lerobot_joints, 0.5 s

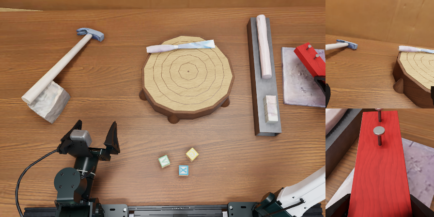R joints -45 121 85 -33 -49 -56, 414 -485 97, 70 35 -62, 39 -92 -7, 50. L joints 2 0 1 -8 9 -10, 239 222 179, 98 -15 -11, -13 -97 19, 98. Camera 32 38 900, 33 0 -94, -2 -100 -1
{"right_j1.pos": -44.7, "right_j2.pos": 121.0, "right_j3.pos": 85.1, "right_j4.pos": -32.6, "right_j5.pos": -48.7, "right_j6.pos": -56.1, "right_grip.pos": 51, "left_j1.pos": 1.6, "left_j2.pos": 0.2, "left_j3.pos": 1.4, "left_j4.pos": -7.5, "left_j5.pos": 9.3, "left_j6.pos": -10.1, "left_grip.pos": 100}

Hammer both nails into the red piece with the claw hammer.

{"right_j1.pos": -44.7, "right_j2.pos": 118.0, "right_j3.pos": 87.2, "right_j4.pos": -32.8, "right_j5.pos": -50.0, "right_j6.pos": -56.1, "right_grip.pos": 30, "left_j1.pos": 1.6, "left_j2.pos": 0.2, "left_j3.pos": 1.4, "left_j4.pos": -7.5, "left_j5.pos": 9.3, "left_j6.pos": -10.1, "left_grip.pos": 100}
